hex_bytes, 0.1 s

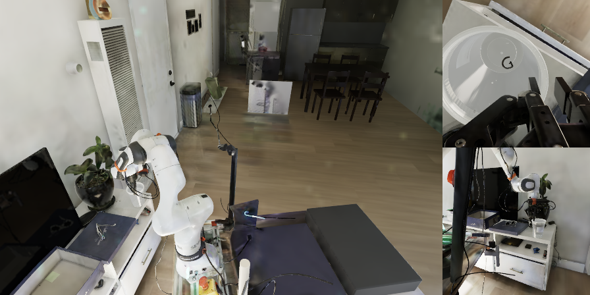R -575 1091 1222, 0 100 -1, 33 -1 -94, 22. Camera 1743, 0 52 85, 100 0 0

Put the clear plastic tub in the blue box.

800800800800800800BE8
